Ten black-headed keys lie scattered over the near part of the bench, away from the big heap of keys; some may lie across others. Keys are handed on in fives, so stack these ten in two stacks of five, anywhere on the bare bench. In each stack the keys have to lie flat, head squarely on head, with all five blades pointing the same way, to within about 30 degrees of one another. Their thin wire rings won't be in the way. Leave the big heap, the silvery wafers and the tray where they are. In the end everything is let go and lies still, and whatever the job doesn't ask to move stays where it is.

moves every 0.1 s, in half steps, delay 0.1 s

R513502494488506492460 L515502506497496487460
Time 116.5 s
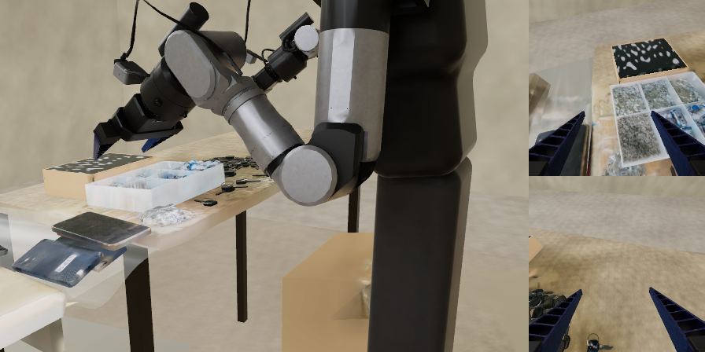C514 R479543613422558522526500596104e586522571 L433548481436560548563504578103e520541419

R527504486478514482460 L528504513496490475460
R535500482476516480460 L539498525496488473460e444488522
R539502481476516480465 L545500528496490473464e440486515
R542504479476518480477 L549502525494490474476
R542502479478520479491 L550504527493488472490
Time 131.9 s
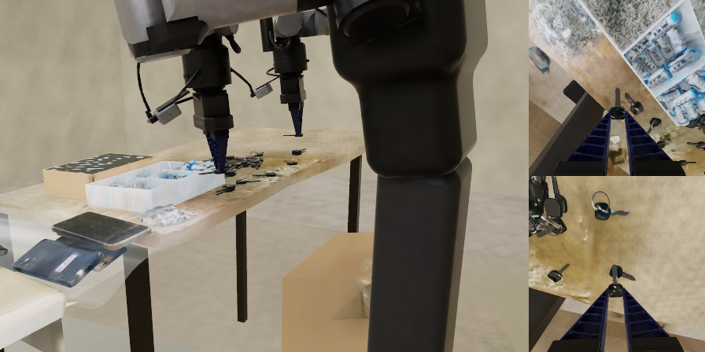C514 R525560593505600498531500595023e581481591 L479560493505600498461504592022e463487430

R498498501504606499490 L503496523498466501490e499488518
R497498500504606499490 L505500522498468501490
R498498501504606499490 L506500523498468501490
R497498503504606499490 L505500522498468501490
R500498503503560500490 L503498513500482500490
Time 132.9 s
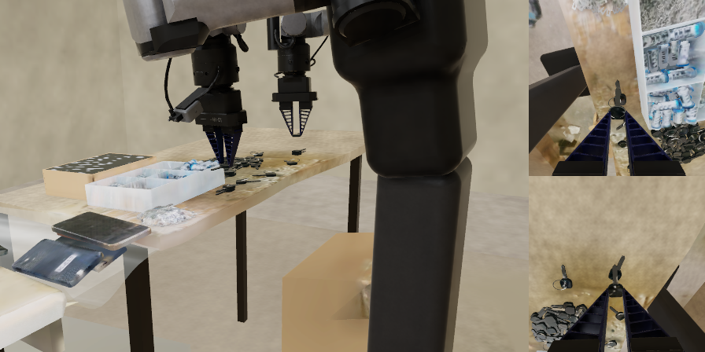C514 R524560594505600498596495474023e585480591 L481560502505600498424505564022e464487438

R498498501503550500490 L500500510500484500490
R498498501503556500490 L502500512500484500490e500490510
R498496501503550500490 L502500512498484501490e500488513
R498498501502526499490 L499498506498492501490
hold
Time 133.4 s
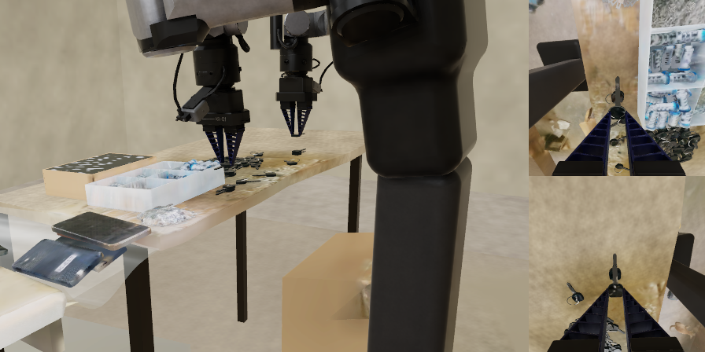C514 R524560594505600498578495438023e586480592 L482560504505600498416505554022e464486440

hold
hold
hold
R500518500 L502520499
R500538500 L503540497
R506546498 L503546495
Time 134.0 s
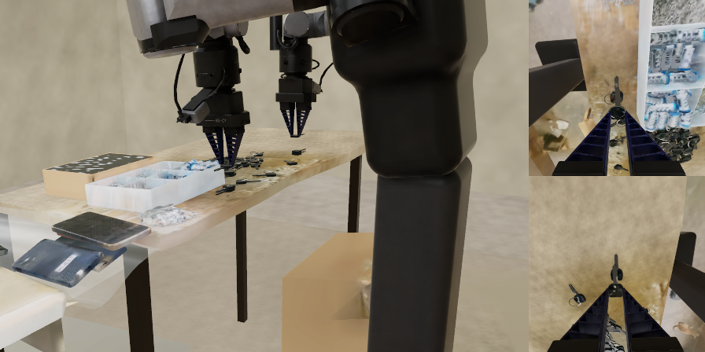C514 R523562594505600498578495437023e586481591 L482562504504600498416505554022e464486440

R506540498 L503540495
R504530499 L503530497
R503522500 L504522499
R503512500500500500515 L501512502500498500514
R502504499500500500515 L500506500500498500513
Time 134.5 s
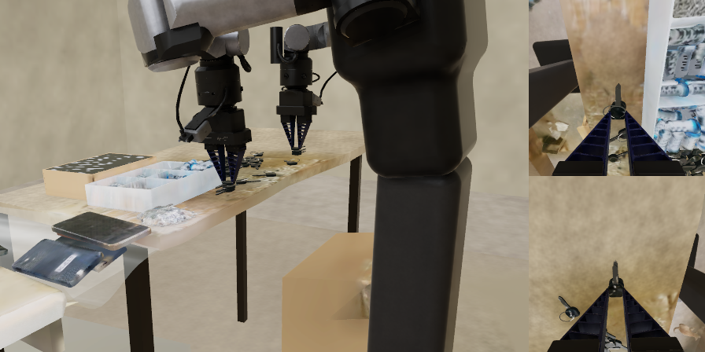C514 R524569594505600498578495437024e586484591 L482570504505600498416505553023e465490440

R502502499500500500511 L500502500500500500509
hold
hold
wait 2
R500486500500498500500 L500486500500506500500
R501472502500494500500 L500472500500514500500
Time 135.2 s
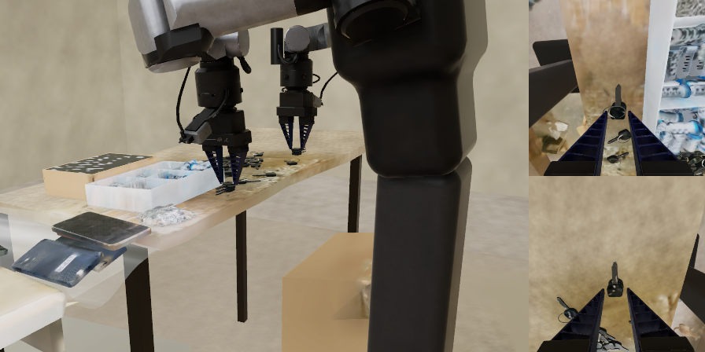C514 R524569594505600498578495437036e586484591 L482570503505600498416505554033e465490440

R491464502498490501500 L502458506503526500500
R484464503500488503500 L506454511503534500500
R471470503500488503500 L516460526503534500500
R463476502498486501500 L526466538502534499500
R454484501498486501500 L532478546502534499500
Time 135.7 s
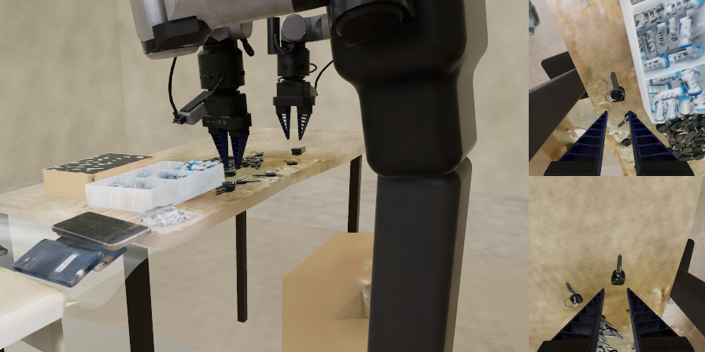C514 R521562594505600498584495445036e583482591 L485561507504600498433505574033e465486444

R454492504500488500500 L530488550503534500500
R454496504500488500500 L533496548502536499500
R456496502500488500500 L532498546500536500500
R457498504498488501500 L532500546500534500500
R456500502498488501500 L532500546502534499500
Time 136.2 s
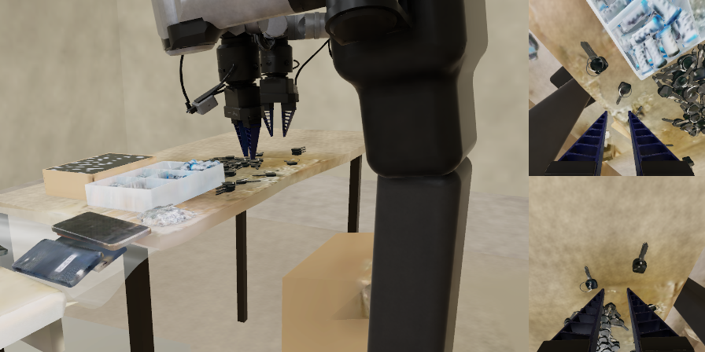C514 R510561595505600498590495456036e572485589 L493559519505600498460503592033e470485457

R460500504500488500500 L528502541502530499500
R466498502500490500500 L525500537500524500500
R473498501500492500500 L520500531500520500500
R484500500 L511500517500512500500
R487500500 L509500511500510500500
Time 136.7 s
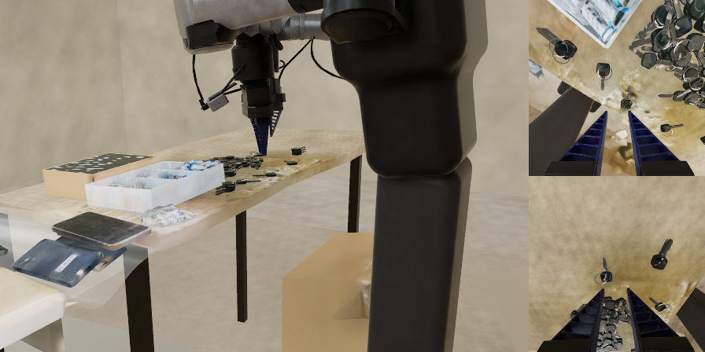C514 R502561595505600498593495464036e562485587 L500560529505600498483503598033e477485468

R486500501500496500500 L510500512500512500500
R484498500e481488495 L511498514500510500500
R488498502500496500500e485486497 L507498512500508500500
R491498505 L506500511500508500500e506484511
R491498502 L508500509500506500500e506484511
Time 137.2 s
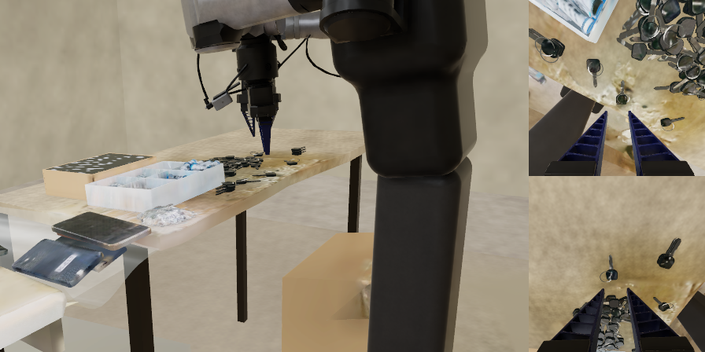C514 R499561596505600498594495467036e559484586 L502560532505600498491503600033e479485471

R487500497498496501500 L505498509501506502500
R489500499 L508498509500508500500
R492500499 L505500506
R497498500
R497498500
